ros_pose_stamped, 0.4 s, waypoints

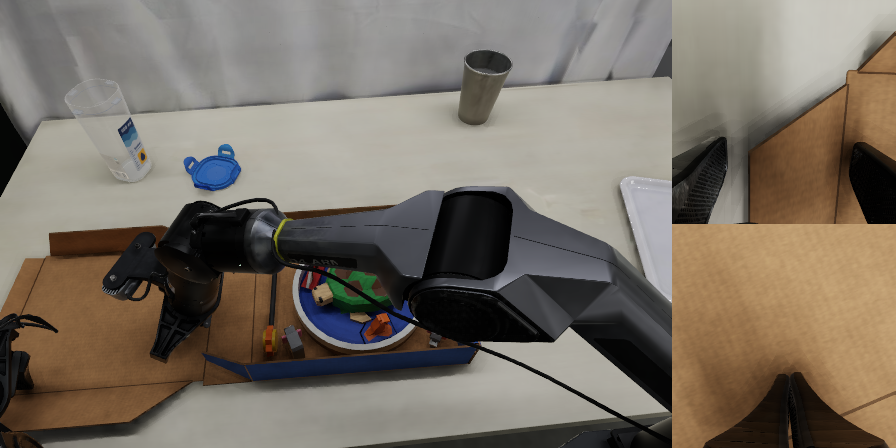R 236 222 16, 14 31 -94, 92 -39 1, 0. L 119 424 17, 6 14 -99, 100 -2 6, 71. Camera -49 37 548, 63 -4 -78, -9 -100 -2
right_pose: {position: {x: 0.2363, y: 0.2221, z: 0.0163}, orientation: {x: -0.822, y: -0.543, z: -0.143, w: 0.091}}
right_gripper: {position: 0.0000}
left_pose: {position: {x: 0.1192, y: 0.4237, z: 0.0173}, orientation: {x: -0.710, y: -0.700, z: -0.070, w: 0.027}}
left_gripper: {position: 0.0705}

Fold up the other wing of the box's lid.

right_pose: {position: {x: 0.2343, y: 0.2200, z: 0.0106}, orientation: {x: -0.823, y: -0.545, z: -0.135, w: 0.088}}
left_pose: {position: {x: 0.1333, y: 0.4245, z: 0.0193}, orientation: {x: -0.711, y: -0.699, z: -0.072, w: 0.027}}
left_gripper: {position: 0.0715}
